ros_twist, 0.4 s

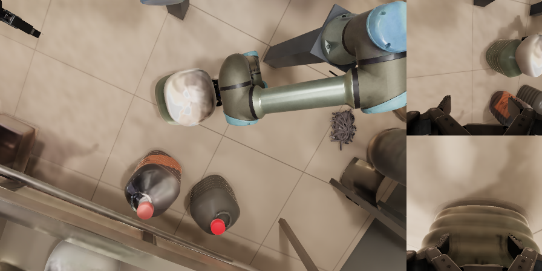R -348 -30 115, -26 50 -83, -82 -57 -9, 87. L -402 621 637, -18 -41 -89, 1 -91 42, 87. Camera -314 85 1531, -18 -14 -97, 43 -90 5

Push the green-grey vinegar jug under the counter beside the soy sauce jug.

right_twist: {linear: {x: -0.018, y: 0.026, z: 0.020}, angular: {x: 0.07, y: 0.06, z: 0.03}}
right_gripper: {position: 0.088}
left_twist: {linear: {x: 0.000, y: 0.000, z: 0.000}, angular: {x: 0.00, y: 0.00, z: 0.00}}
left_gripper: {position: 0.087}
